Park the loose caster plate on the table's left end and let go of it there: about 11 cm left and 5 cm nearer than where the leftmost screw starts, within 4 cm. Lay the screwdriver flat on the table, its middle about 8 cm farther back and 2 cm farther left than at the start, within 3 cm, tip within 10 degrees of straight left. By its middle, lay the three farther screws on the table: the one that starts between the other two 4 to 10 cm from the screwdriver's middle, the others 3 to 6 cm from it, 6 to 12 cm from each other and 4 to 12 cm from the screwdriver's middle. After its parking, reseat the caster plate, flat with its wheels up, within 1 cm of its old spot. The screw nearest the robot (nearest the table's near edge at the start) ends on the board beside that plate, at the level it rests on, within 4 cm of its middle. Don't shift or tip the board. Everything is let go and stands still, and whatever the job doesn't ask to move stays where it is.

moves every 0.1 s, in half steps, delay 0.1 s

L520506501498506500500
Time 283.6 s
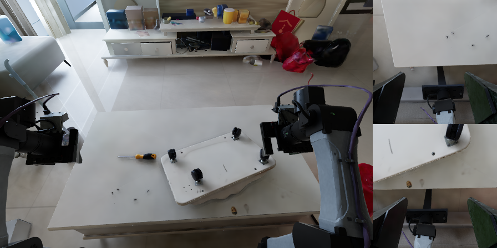C547 R576632335499590544600499504087 L400630327500589545600498504087

L540514502494510500500
L584528505490522499500
L612536507486528499500
L638546508484534499500
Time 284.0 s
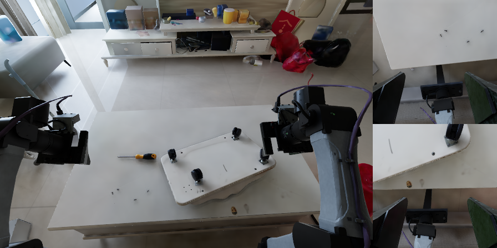C547 R576632335499590544600499504087 L409633327505591542600497492087

L648552513484534499500
L653558515484534497500
L655558517486534495500
L657556519488534493500
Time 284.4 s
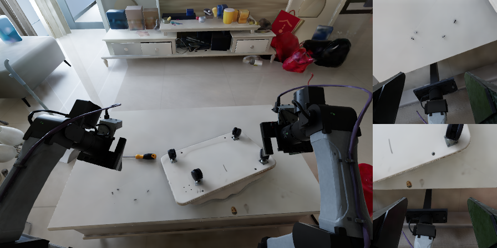C547 R576632335499590544600499504087 L435641328516594530594495467087

L661556518489536489500
L667552518491538487500
L673542520493540482500
L679534521497542476500
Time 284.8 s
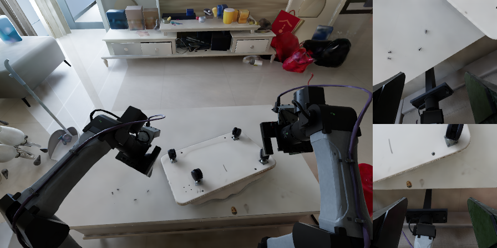C547 R576632335499590544600499504087 L460653330522596517584491446087

L679532519498544474500
L669532514498544474500
L659530513498544474500
L632524508497538476500
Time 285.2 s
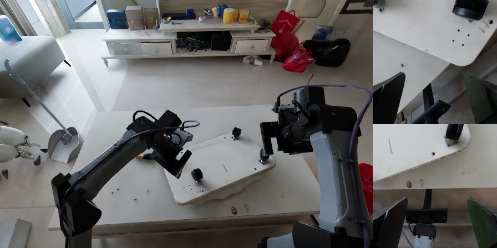C547 R576632335499590544600499504087 L488661333533594509569482430087

L612516505499532480500
L578508499499524484500
L556502497499520486500
L530498494497514490500
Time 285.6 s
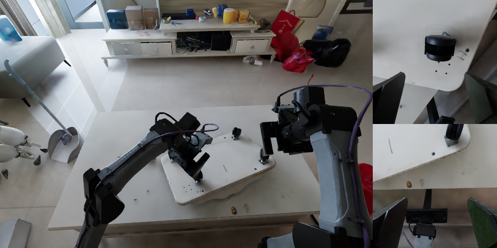C547 R576632335499590544600499504087 L503666335541591504557478421087

L520494495496510492500
L514494495496506494500
L512494495496506496500
L510498493496504496500
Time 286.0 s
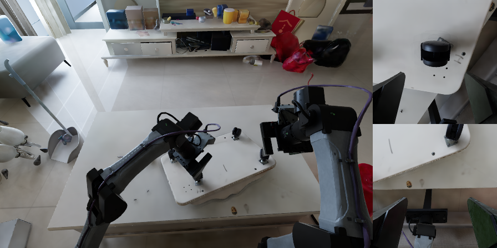C547 R576632335499590544600499504087 L506665335544590503554477419087

L508498492496504498500
L503502490496504500500
L503502490
L500502492
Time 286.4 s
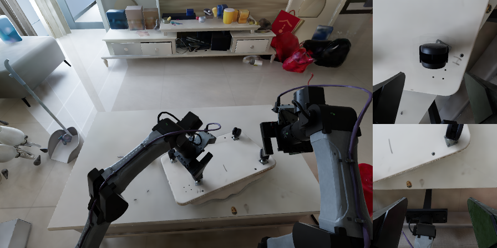C547 R576632335499590544600499504087 L507665335545589502553475419087

L500500494
hold
hold
hold
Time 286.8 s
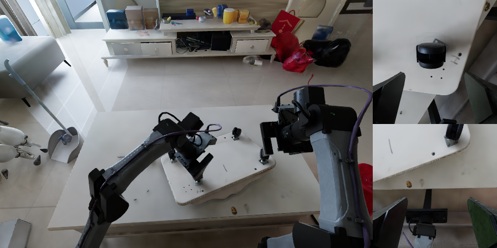C547 R576632335499590544600499504087 L507665334545589501552475418087

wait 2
L504514496500504498500
L510530493500508498500
L520556497500508498500
L532568506502506496500
L533556514506502492500
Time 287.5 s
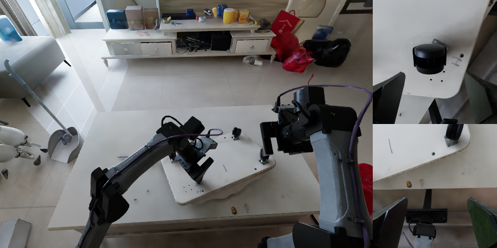C547 R576632335499590544600499504087 L507671332543590497550474418087

L529548518506502492500
L519534515504500494500
L513520513
L510514509
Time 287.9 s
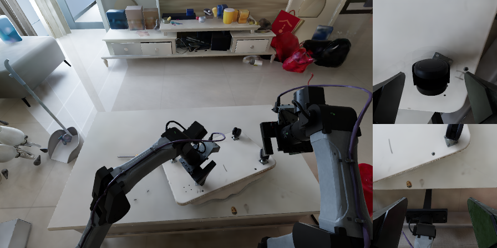C547 R576632335499590544600499504087 L511676334545589499549474417087

L506514506
L504516504
L502514502
L500510502
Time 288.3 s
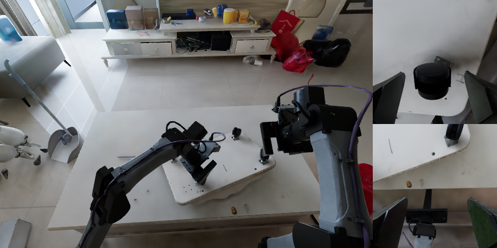C547 R576632335499590544600499504087 L511677334546589499548474416087

L502502502
hold
hold
hold
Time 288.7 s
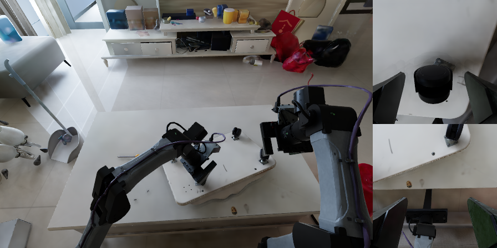C547 R576632335499590544600499504087 L512678335546589499548474416087

hold
L498500500500500502460
L498500500500500502460
L498500500500500500465
L498496500500500500487
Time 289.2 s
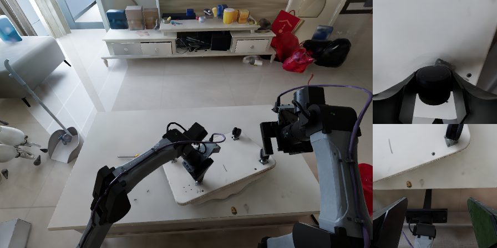C547 R576632335499590544600499504087 L512678335546589499548474416048

L498498500500500500488
L498496500500500500488
L498496500500500500488
L498474500502500498490
L498452500504500496490
L466422494504490496490
L436398490506482496490
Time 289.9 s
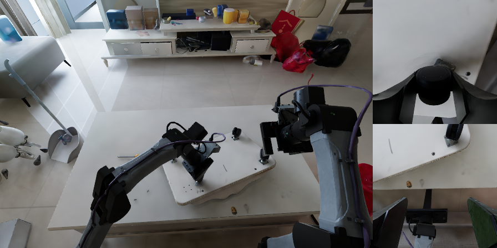C547 R576632335499590544600499504087 L511677334546589499548474416048

L381418477504466506490
L333436476503452512490
L309464479505440516490
L314486491509436519490
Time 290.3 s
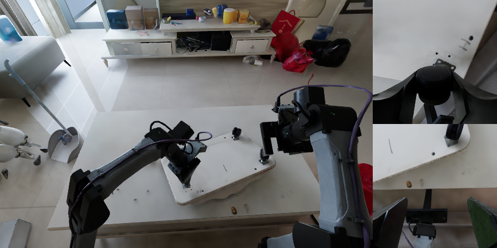C547 R576632335499590544600499504087 L493671328540591501560474424048

L322500495513436517490
L326504496517438517490
L322506495519436517490
L320504495521436517490
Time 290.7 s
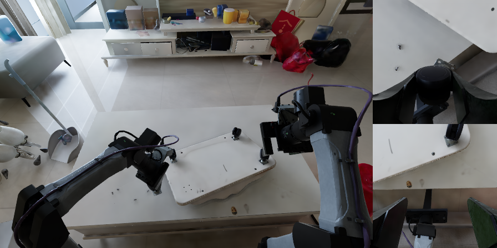C547 R576632335499590544600499504087 L464674323528596509582481447048

L318506495523436517490
L316508491523438517490
L316512489525440518490
L314512487527442518490
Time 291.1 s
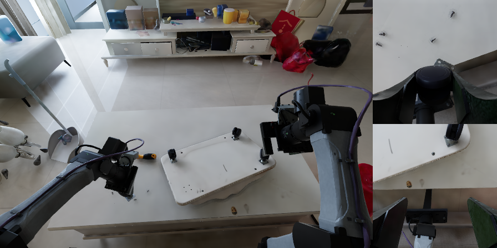C547 R576632335499590544600499504087 L435678319516597520596489476048

L314514487527444518490
L312516487529448520490
L322516488529454520490
L330516488529460520490
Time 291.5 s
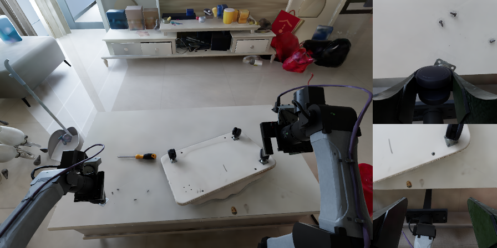C547 R576632335499590544600499504087 L406683314502595531599494511048

L374528497525474518490
L411542507523486515490
L457542515519500511490
L475534521517504509490
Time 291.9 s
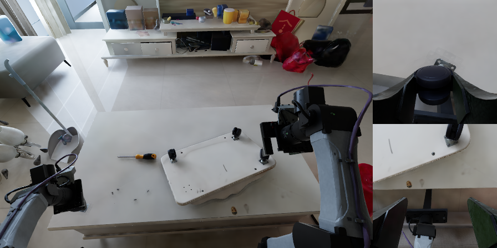C547 R576632335499590544600499504087 L388691310491593536596498529048

L481520523516502509490
L483512521514502509490
L485508515510500509490
L487508511508500506490
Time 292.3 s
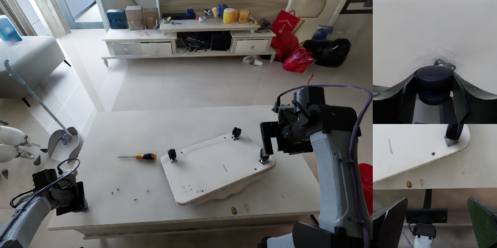C547 R576632335499590544600499504087 L387695312491592539596498528048

L489510509508500506490
L490510507506500506490
L490510505506500504490
L490510507506500504490
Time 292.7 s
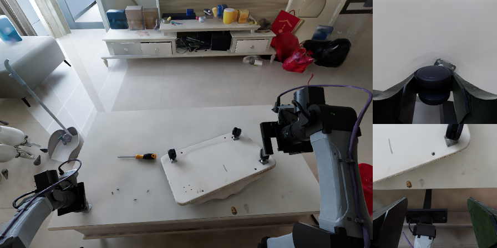C547 R576632335499590544600499504087 L386697312490591540596498528048

L492506506506500506490
L492502506506498506490
L492502502504498504490
L494502500
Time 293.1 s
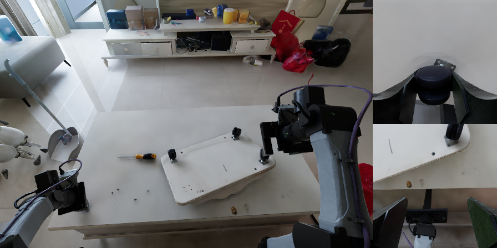C547 R576632335499590544600499504087 L386698313490591541596498527048

L494502498
L494502498
L494502496
L496502494
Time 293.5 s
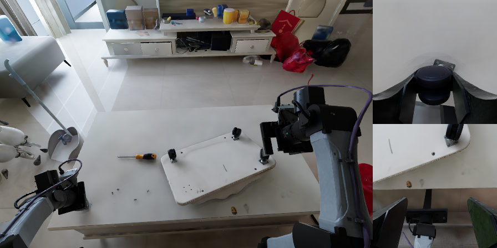C547 R576632335499590544600499504087 L385698314489590542596499527048

L498502492
L498502492
L498504492
L498504494
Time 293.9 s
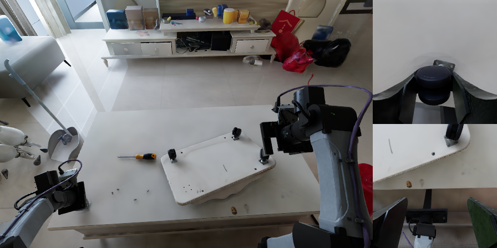C547 R576632335499590544600499504087 L385698314489589543596499527048

L498504494
L498502494
L500502494498500500530
L500502496498500500530
L500498500498500502522
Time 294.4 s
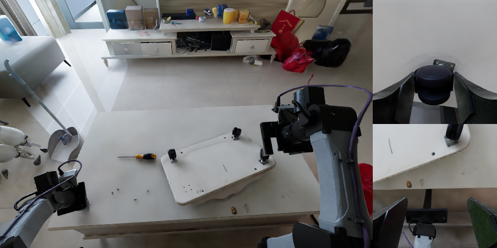C547 R576632335499590544600499504087 L386699313489590542596498528065

L495490512
L495468514
L497446514
L506402526502512502500
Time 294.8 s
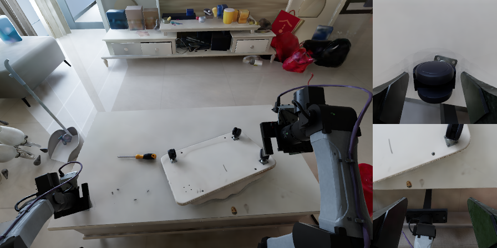C547 R576632335499590544600499504087 L386699311489591540596499529076

L516364541502520504500
L558384576496556506500
L599426594484588507500
L630482602476612505500
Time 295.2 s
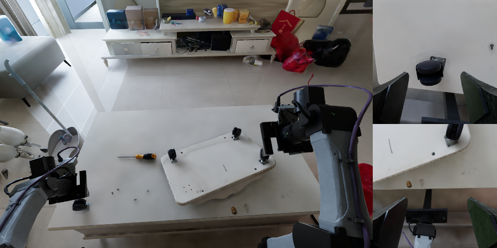C547 R576632335499590544600499504087 L389682321493590542599502513076

L630508606476620505500
L628506612490624501500
L633498624500628494500
L639496628511632487500
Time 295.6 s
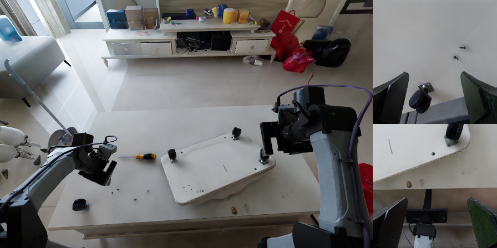C547 R576632335499590544600499504087 L408685338511595528588504453076

L645498629515634483500
L639502614519628479486
L636500604521620475486
L617498581521602475491
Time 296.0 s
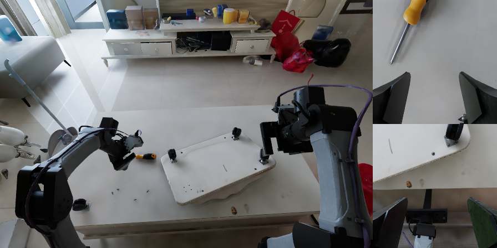C547 R576632335499590544600499504087 L427687360530593521543506410067

L604496566520588475500
L584494541513566479500
L569494526509550481500
L552494507505532484500
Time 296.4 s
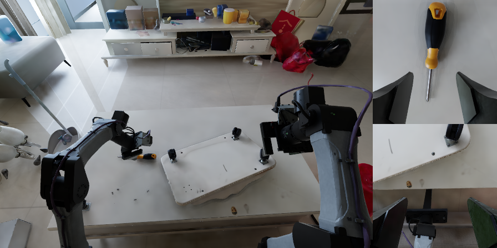C547 R576632335499590544600499504087 L438687371543589515506514401063

L542494500501520486500
L536494498499512488500
L534494498497510488500
L534494498497508488500
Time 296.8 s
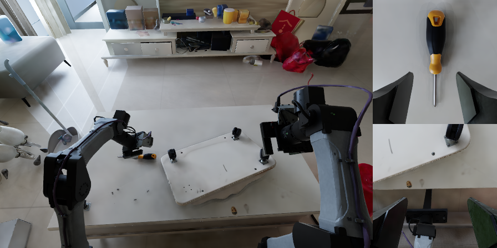C547 R576632335499590544600499504087 L439687372545588513499516401063

L534494498497508488500
L528496498497506490500
L518500497498504494500
L508500498
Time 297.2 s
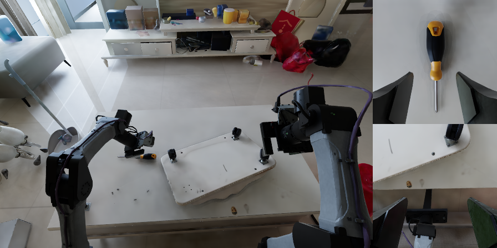C547 R576632335499590544600499504087 L443687372549586511496515401063

hold
hold
hold
hold
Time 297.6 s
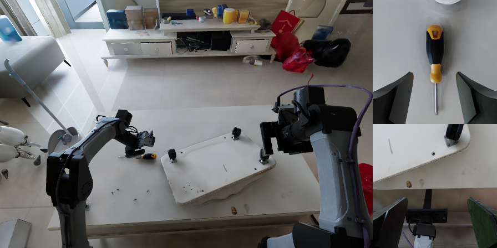C547 R576632335499590544600499504087 L444687372550586510496515401063

L510520499
L520538497
L526562504
L523580511
L513572519
L503560518
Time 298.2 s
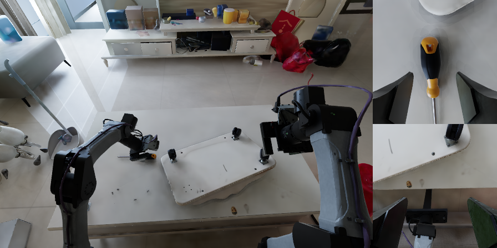C547 R576632335499590544600499504087 L448694371551586508493513401063

L499534514
L497518512
L496514506
L496514502
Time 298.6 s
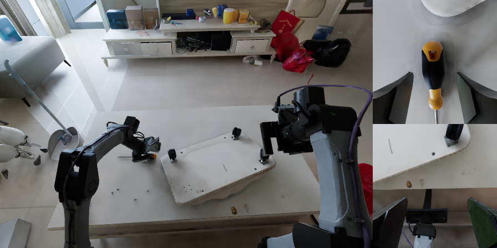C547 R576632335499590544600499504087 L449698373551586509493514401063

L496514500
L496516500
L496512500
L496508502
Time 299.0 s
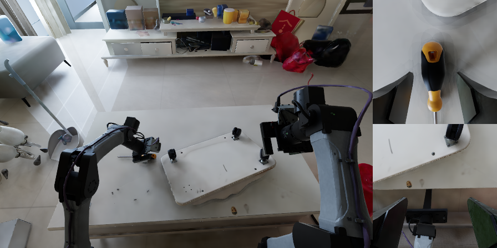C547 R576632335499590544600499504087 L449699373551586509495514401063

L496504502
L496504502
L496502500
hold
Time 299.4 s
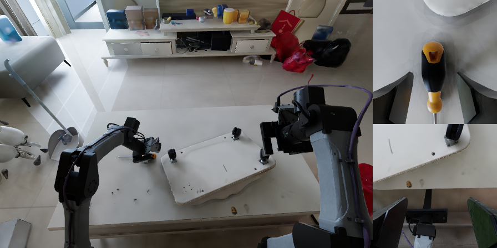C547 R576632335499590544600499504087 L449700373551586510496514401063

hold
hold
hold
hold
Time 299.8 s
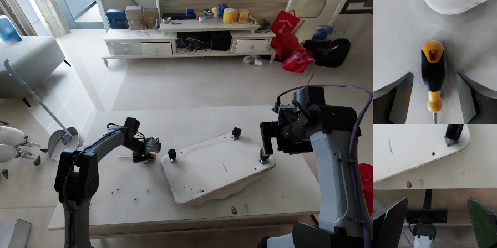C547 R576632335499590544600499504087 L448700373550586510496514401063

L500500500498502500460
L500498500498502500460
L500498500500502500472
L500498502500502500487
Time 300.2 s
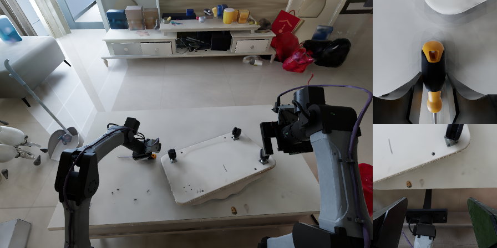C547 R576632335499590544600499504087 L448700373550586510496514401033

L500498502500502500487
L500498502500502500487
L500478504
L500458508
L485446543504490498490
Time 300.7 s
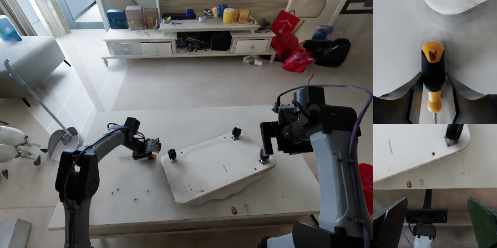C547 R576632335499590544600499504087 L448700373550586509496513401033

L473438581506480498490
L462454604506474498490
L448474607502466498490
L448508571494470500490
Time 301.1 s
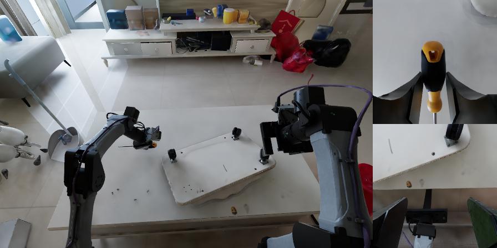C547 R576632335499590544600499504087 L448692388550585518501520402033

L460526540488476501490
L475530509486484501490
L488524499490490501490
L488510495494492500490
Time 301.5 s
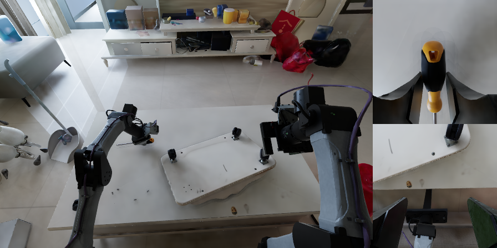C547 R576632335499590544600499504087 L443698395548586519510516402033

L490500501500492500490
L492502504500494498490
L490506501500494500490
L492498506502494498490
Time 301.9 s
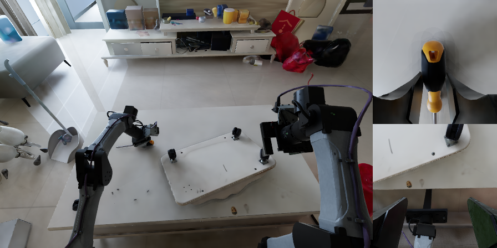C547 R576632335499590544600499504087 L443700394547586517511513401033

L492498506502494498490
L492496508502494498490
L492496508502494498490
L492496508504494498490
